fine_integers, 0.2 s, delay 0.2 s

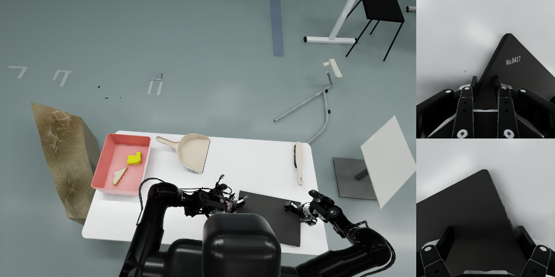R 299 -372 11, 10 14 -98, -52 -83 -18, 85. L 317 -98 23, 24 -45 -86, 37 -78 51, 28. Camera -16 47 1278, 49 2 -87, 7 -100 2
29865,-37190,1086,-28557,8255,-837,8510,31745,-9771,2290,25554,5895,1806,2816

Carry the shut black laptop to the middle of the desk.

30589,-34916,4844,-28073,7821,-878,7989,30858,-11611,6216,25116,5574,1446,2574
